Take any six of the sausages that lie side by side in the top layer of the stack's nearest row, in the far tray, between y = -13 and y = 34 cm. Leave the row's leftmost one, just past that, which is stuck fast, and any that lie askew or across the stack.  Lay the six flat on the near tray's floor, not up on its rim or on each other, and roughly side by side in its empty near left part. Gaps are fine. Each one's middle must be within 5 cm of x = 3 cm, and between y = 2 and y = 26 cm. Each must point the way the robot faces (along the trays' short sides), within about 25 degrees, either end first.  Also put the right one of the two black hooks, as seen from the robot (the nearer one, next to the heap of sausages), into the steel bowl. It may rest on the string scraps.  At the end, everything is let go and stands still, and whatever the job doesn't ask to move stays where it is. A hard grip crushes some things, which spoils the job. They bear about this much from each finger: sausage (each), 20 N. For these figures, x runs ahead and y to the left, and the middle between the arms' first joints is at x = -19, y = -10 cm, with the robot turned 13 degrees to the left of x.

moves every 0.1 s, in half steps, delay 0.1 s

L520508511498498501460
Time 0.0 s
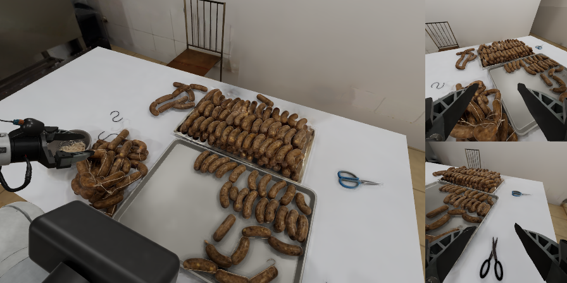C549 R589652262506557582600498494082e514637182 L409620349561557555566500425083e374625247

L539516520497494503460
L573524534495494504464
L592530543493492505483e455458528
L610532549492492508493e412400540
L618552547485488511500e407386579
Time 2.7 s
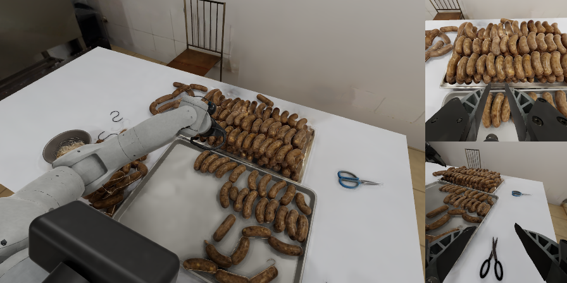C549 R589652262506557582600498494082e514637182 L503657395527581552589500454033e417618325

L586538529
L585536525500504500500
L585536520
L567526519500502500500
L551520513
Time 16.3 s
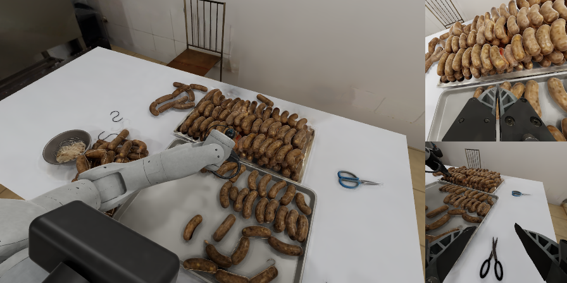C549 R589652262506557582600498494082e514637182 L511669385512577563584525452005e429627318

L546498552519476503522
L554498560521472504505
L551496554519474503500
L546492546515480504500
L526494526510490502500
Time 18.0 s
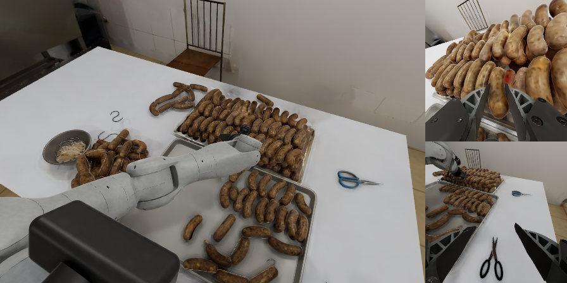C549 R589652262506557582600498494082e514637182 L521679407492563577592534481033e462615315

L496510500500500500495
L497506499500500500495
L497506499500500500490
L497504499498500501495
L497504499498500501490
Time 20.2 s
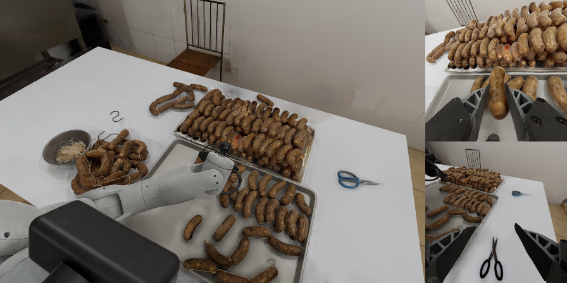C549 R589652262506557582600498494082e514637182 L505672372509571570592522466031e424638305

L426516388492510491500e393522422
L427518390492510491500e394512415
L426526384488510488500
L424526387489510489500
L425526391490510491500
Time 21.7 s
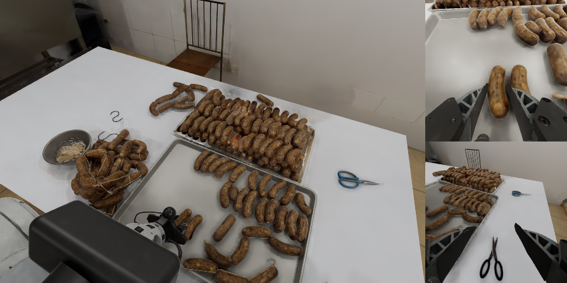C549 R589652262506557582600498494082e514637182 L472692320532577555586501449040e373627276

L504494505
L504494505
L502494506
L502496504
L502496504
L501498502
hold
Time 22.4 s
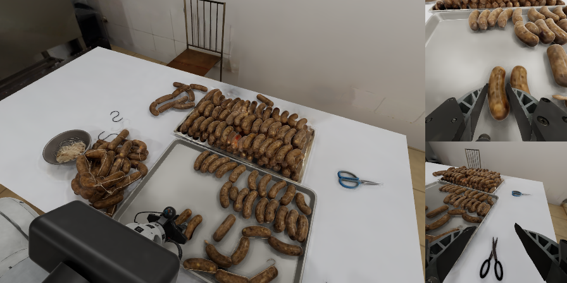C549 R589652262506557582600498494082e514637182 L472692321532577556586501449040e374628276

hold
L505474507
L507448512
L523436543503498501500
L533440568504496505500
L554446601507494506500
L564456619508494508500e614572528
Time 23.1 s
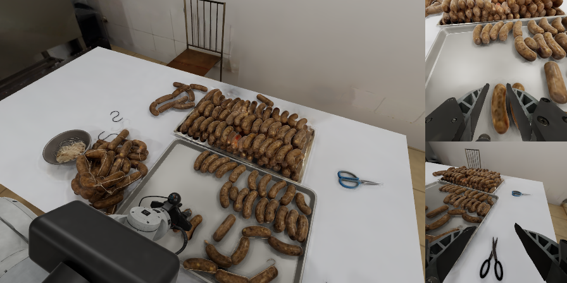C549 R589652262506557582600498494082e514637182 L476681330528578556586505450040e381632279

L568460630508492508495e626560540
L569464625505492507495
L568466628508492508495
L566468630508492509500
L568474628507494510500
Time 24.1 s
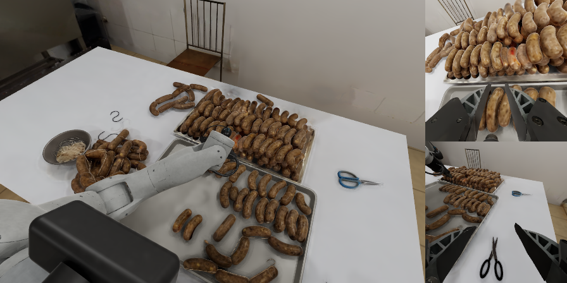C549 R589652262506557582600498494082e514637182 L507672392505575566588528462033e433632312

L546486587506496508500
L534486564505498507500
L518492532
L507494510
hold
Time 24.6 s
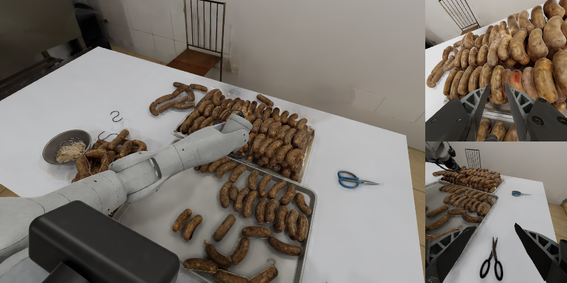C549 R589652262506557582600498494082e514637182 L516670409499572569587535465033e450618320

hold
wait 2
L500516511497502499500
L499530522496502500500
L491534525496500502500
L494530522496502502500
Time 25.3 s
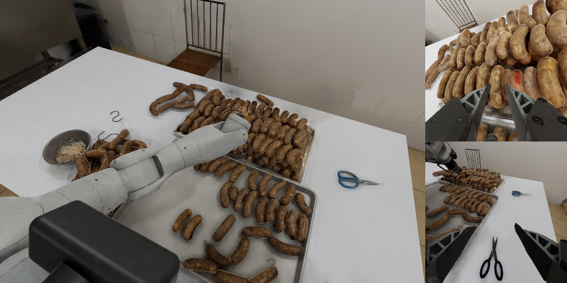C549 R589652262506557582600498494082e514637182 L516674411500574567587534463033e452616321

L494528516
L491524510
L495520504
L494516502
L496508502501500502495
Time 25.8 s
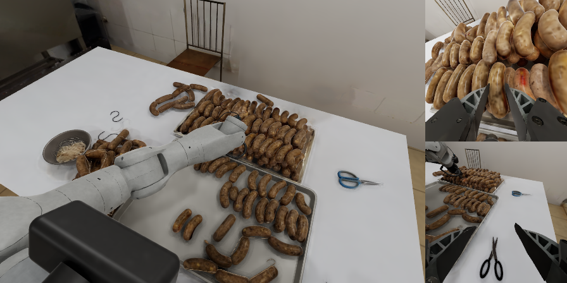C549 R589652262506557582600498494082e514637182 L515680414500575566586534462033e455613321

L497504499500500500495
L499504498500500500490
L499504498498498501495
L499504498498498501490
L499504498500500500495
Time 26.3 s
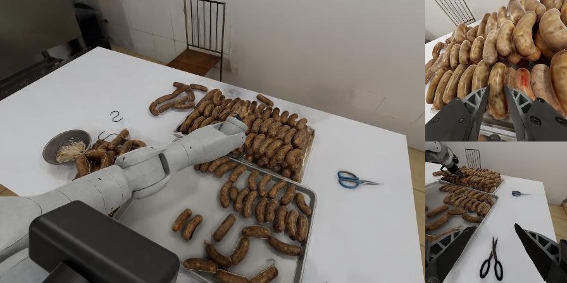C549 R589652262506557582600498494082e514637182 L514681415499574567586535463030e456613321

L499504498500500500495
L499504498498500501495
L499502498498500501505
hold
hold
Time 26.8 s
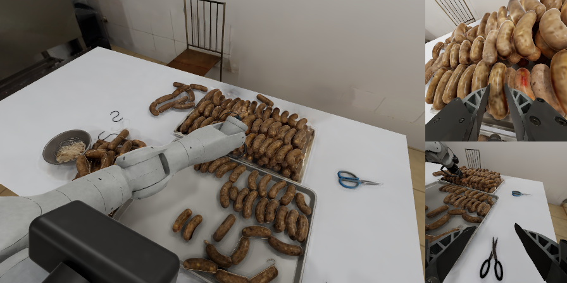C549 R589652262506557582600498494082e514637182 L514681415499574567586534463030e455613321

L504482494
L511462489
L509444475500500496500
L501436461501502493500
L470466430498504490500
L443492407497504488500
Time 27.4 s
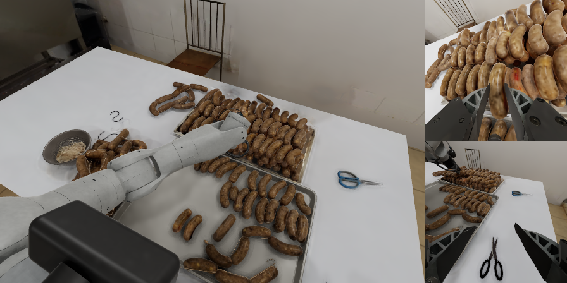C549 R589652262506557582600498494082e514637182 L515670406501576566586533461030e446619320

L424510393495502487500
L422510388493504488500e376558453
L423512385495504487500e373538456
L418510389497504488500
L421516386493504490500
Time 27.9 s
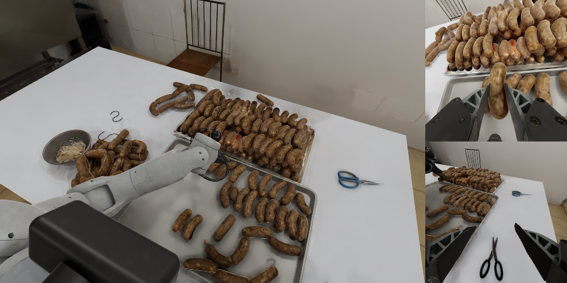C549 R589652262506557582600498494082e514637182 L497671378513578561588520456030e417634309

L420518389493504490500
L422522388495504489500e373478448
L419526387495504489500e372462446
L421528386494506492500
L421530386494504492500
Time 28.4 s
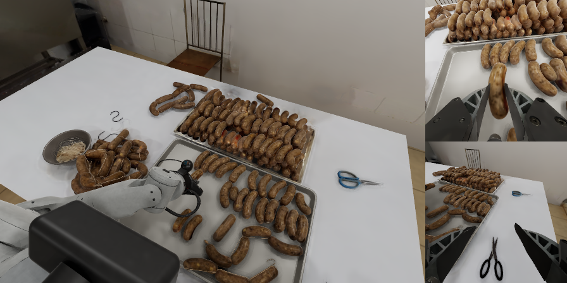C549 R589652262506557582600498494082e514637182 L479676349524579556587507452030e387632295

L430530402495504493500
L439532413493504494500
L456536443e455458467
L469544463e479486470
L482544479
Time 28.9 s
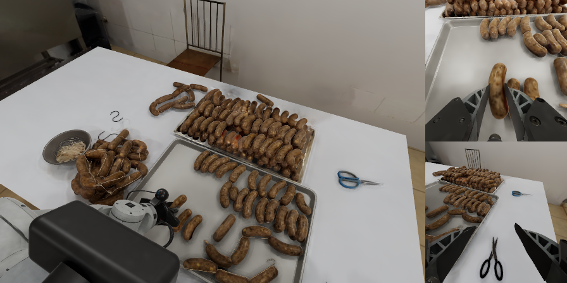C549 R589652262506557582600498494082e514637182 L465684329531580552586500449030e368618285

L489542485
L498524494502500499514
L500508500502500499510
L502500504502500499505
L502498504
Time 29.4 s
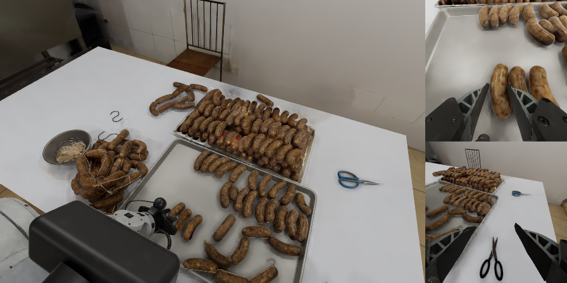C549 R589652262506557582600498494082e514637182 L463692326531580552586500449040e367618282

L502498504
L502498504
L502498504
L502498504
L502498504
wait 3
L505474507
L507448512
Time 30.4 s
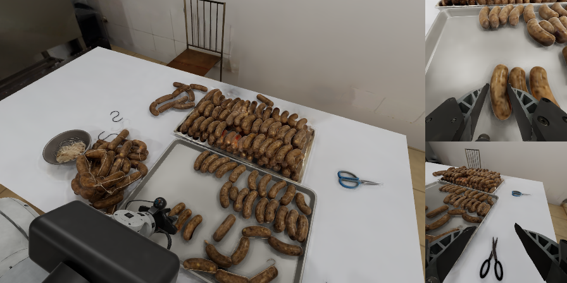C549 R589652262506557582600498494082e514637182 L464691326530580552586500449040e368619283

L523434544503500501500
L537436571506498504500
L558442606510496504500e577580517
L568456623509496507500e602588530
L571460631511492506495
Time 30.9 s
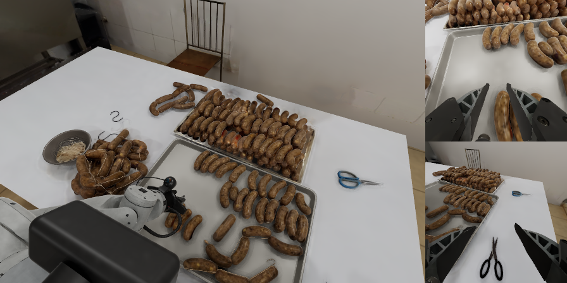C549 R589652262506557582600498494082e514637182 L471679341525580554586507450040e378627287

L572458632511494506495
L574464627509496507495
L570466629512494508500
L571474626510496509500e599480590
L569476627511496511500e596462592
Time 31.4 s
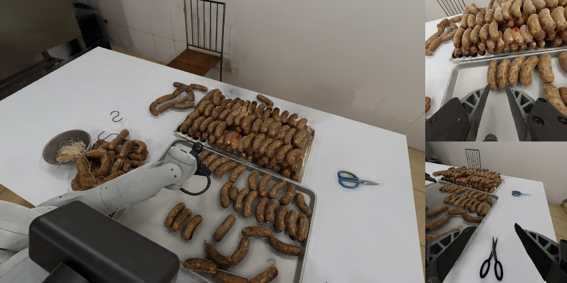C549 R589652262506557582600498494082e514637182 L487673373515577562588518455034e406636303

L567478632511496511500
L570482629511496511500
L565484622509496511500
L564484614508496509500
L547484589508496508500
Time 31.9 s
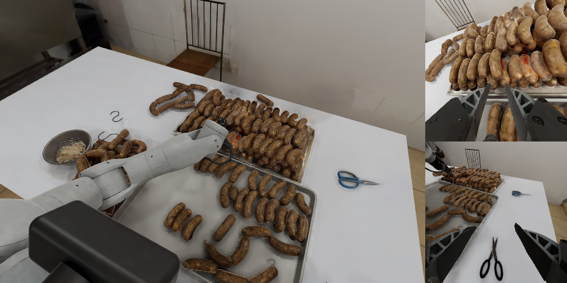C549 R589652262506557582600498494082e514637182 L504671405506573568587530460034e430625320

L535484566507496506500
L519490533
L507492510
hold
hold
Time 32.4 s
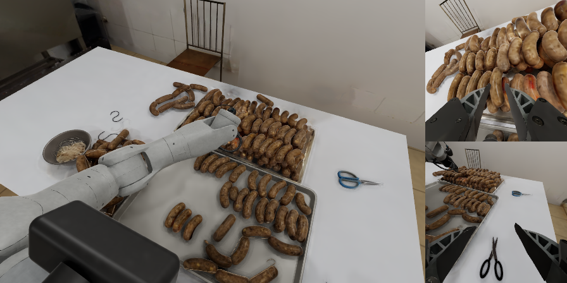C549 R589652262506557582600498494082e514637182 L510669416502571570587534463034e444616324

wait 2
L498516510498500501500
L496530521496500502500
L492534523
L493532520499498503500
L493530514
L493524509
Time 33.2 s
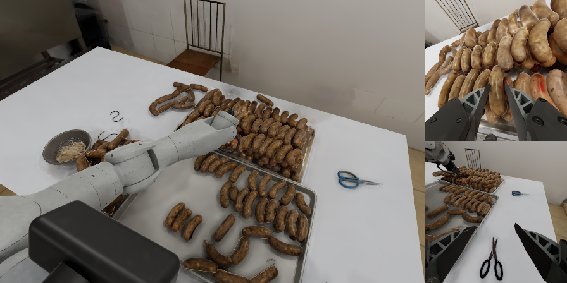C549 R589652262506557582600498494082e514637182 L508677420501572569586534463034e448613324

L493518505
L494516502
L498508501500500500495
L500504500498500501495
L499502498498500501490
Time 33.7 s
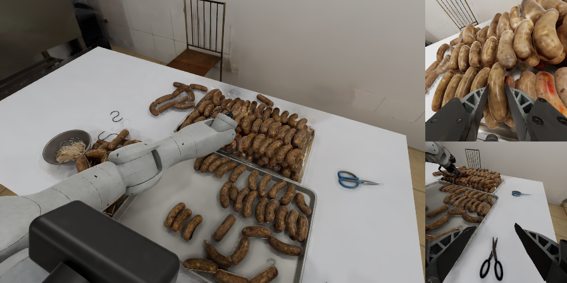C549 R589652262506557582600498494082e514637182 L507681422501572569586534463033e451613324

L497502499500500500495
L497502499500500500490
L497502499500500500495
L497502499500500500495
L498502501500500500495
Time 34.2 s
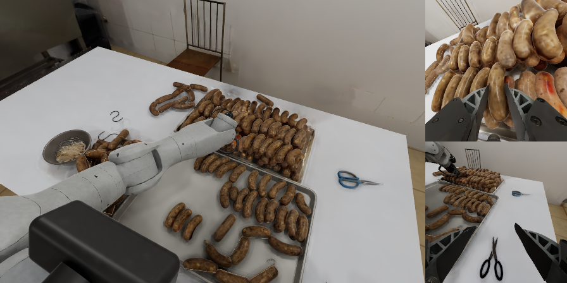C549 R589652262506557582600498494082e514637182 L507681422501572569586534463031e450613324

L498502501500500500505
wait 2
L502482488
L506462478
L506448463
L503442451498502496500
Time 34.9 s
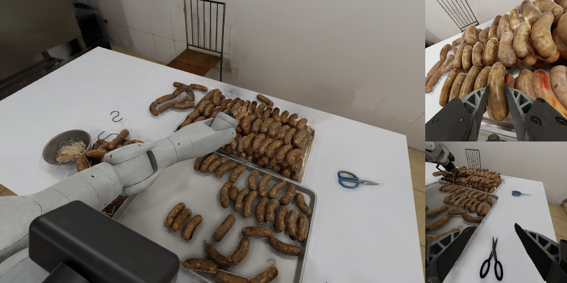C549 R589652262506557582600498494082e514637182 L507676418499572569586536463031e445616324

L475466426496504491500
L447488407496504486500
L425510391492504486500
L423512385493506488500e366540457
L423512385495506487500e366520455
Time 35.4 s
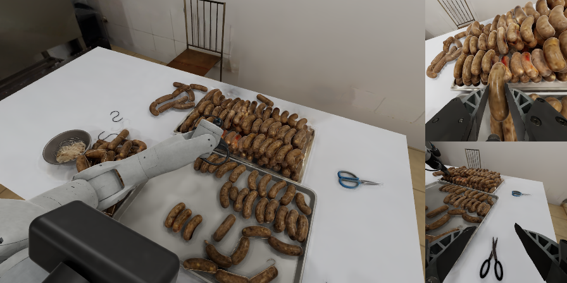C549 R589652262506557582600498494082e514637182 L497670396508575566588526459031e421628317

L420512384495506489500
L419518382493506490500
L420520384493506490500
L420526384492506491500
L418528385492506491500
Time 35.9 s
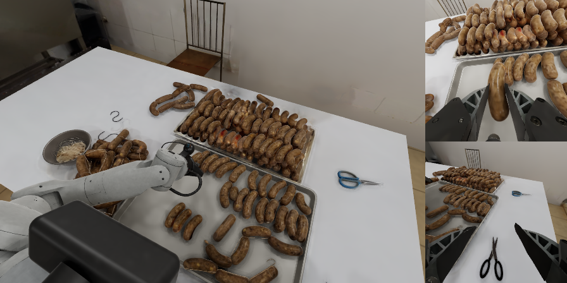C549 R589652262506557582600498494082e514637182 L478673367520577561588513454031e389627304

L419530387493504490500
L418534385494506492500
L428536394492506492500e421410458
L437536409491506495500e444418472
L457544434495504498500
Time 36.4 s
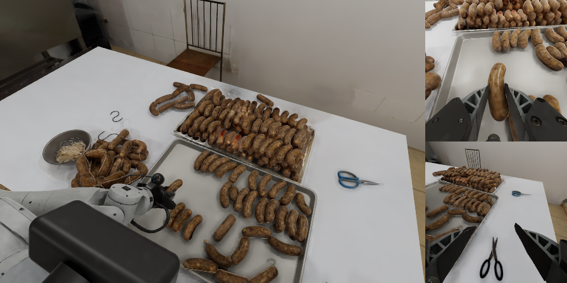C549 R589652262506557582600498494082e514637182 L460680341531576556587501450031e365609292

L470548456
L485548474
L493544483
L499526492499498498514
L500510496499498498509
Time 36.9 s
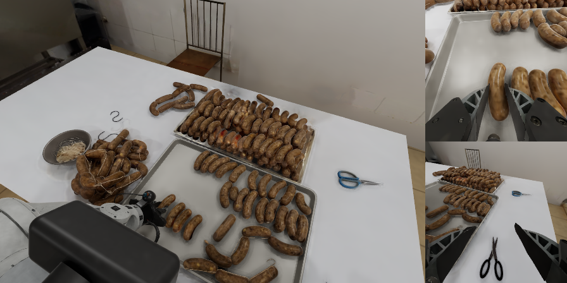C549 R589652262506557582600498494082e514637182 L455691332532577555586501449033e362606288

hold
hold
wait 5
L505474507
L507450512
L523434544503502503500
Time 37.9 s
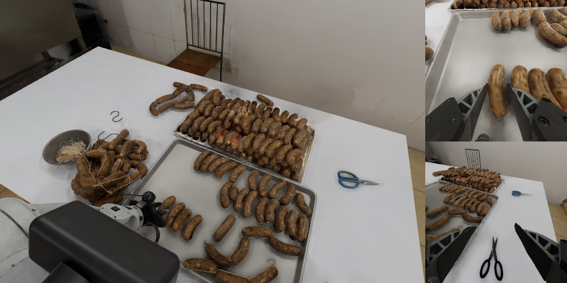C549 R589652262506557582600498494082e514637182 L455689332532578554586500450040e363607289

L535436568503502507500
L555440603508502508500
L568448623509502507500
L570454633509500507495e592602532
L574454632508500508495e604582549
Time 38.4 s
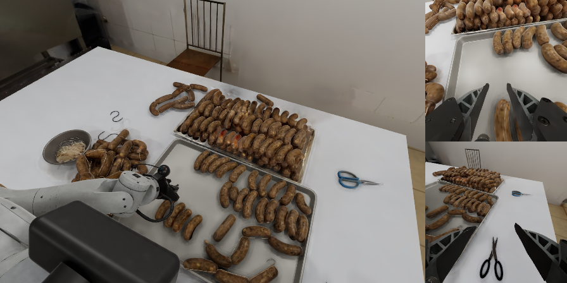C549 R589652262506557582600498494082e514637182 L464678352525580555584510447039e372617295

L575460629508498508494
L573462630508500509500
L572470628507502510500
L572472628507502510500e600480586
L571476626507502510500e600462586
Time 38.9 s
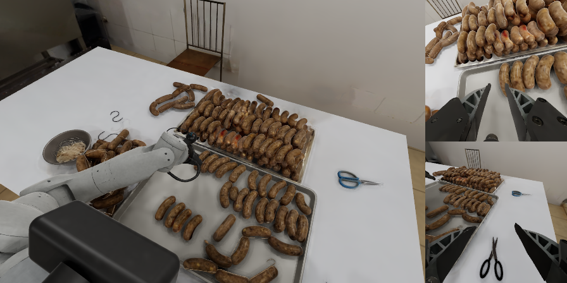C549 R589652262506557582600498494082e514637182 L481673384517580558582521447033e399628310

L566478630509502511500
L563480623507502512500
L559484614505502513500
L548482588506500508500
L535482566505500507500
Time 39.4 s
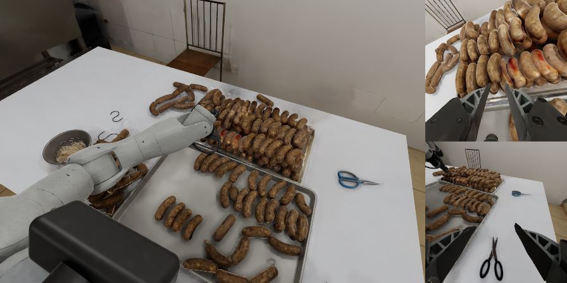C549 R589652262506557582600498494082e514637182 L496671413510578561578532446033e423617326

L519488533e534462518
L505490513e509478511
L498494505
L495498504
hold
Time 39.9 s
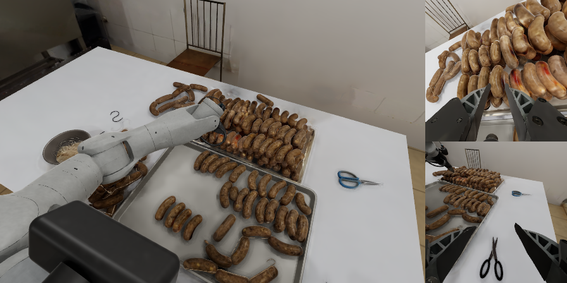C549 R589652262506557582600498494082e514637182 L500670419509578562577534447033e431610330

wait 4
L501514513
L502528525500502500500
L503534527
L502532525
L500528515
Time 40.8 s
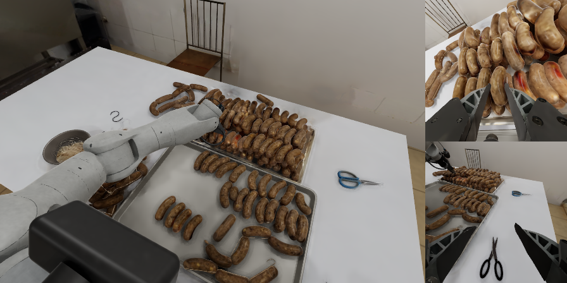C549 R589652262506557582600498494082e514637182 L499675424509578562577534446033e435609330

L497524508
L498520505
L497518503
L498510501500502500495
L497504499498500501495
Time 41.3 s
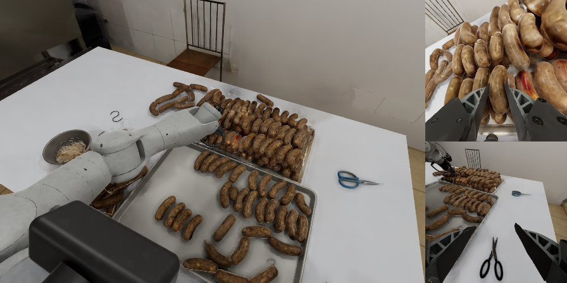C549 R589652262506557582600498494082e514637182 L499680426510577563577534446032e439609330

L497504497498500501490
L497504499500500500495
L497504499500500500490
L497504499498500501495
L497504499499500503495
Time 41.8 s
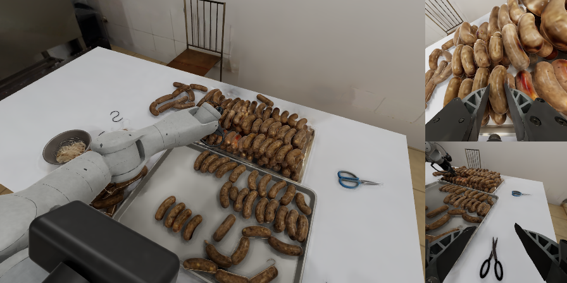C549 R589652262506557582600498494082e514637182 L499680426510578562577534446030e439608330

L497502499501500502495
L497502499500500500505
L497504499
hold
hold
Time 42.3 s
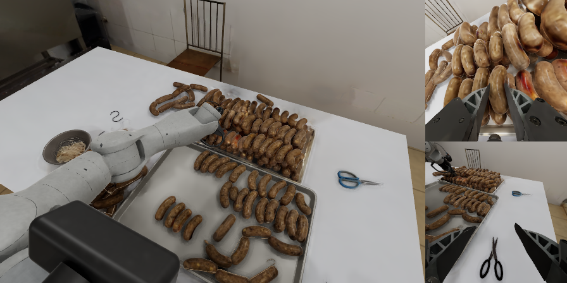C549 R589652262506557582600498494082e514637182 L499680426510577562577534446030e438609330

hold
L503482492
L507460486
L505444472
L508434457499502494500
L478460427497500488500
L448482405496498486500
